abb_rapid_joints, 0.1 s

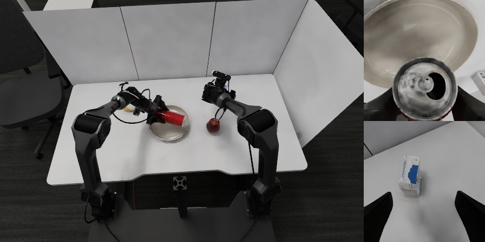R joints 31 114 -82 -57 51 92, 475 -213 148, 61 -39 -69, -51 -86 3, 82. L joints -17 115 -79 -42 52 -57, 380 74 92, 4 -58 -81, 91 -32 28, 57. Camera -185 -24 953, 53 1 -85, -2 -100 -3
T_ROB_R: MoveAbsJ [30.8,113.7,-82.5,-57.1,51.2,91.6], vmax, fine, tool0;
T_ROB_R: g_MoveTo 82.5;
T_ROB_L: MoveAbsJ [-17.1,115.5,-79.2,-42.4,51.8,-56.7], vmax, fine, tool0;
T_ROB_L: g_MoveTo 57.0;

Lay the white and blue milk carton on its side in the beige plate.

T_ROB_R: MoveAbsJ [31.5,116.4,-84.4,-59.2,51.0,94.0], vmax, fine, tool0;
T_ROB_R: g_MoveTo 82.2;
T_ROB_L: MoveAbsJ [-16.2,115.0,-77.0,-43.2,52.3,-59.4], vmax, fine, tool0;
T_ROB_L: g_MoveTo 52.1;
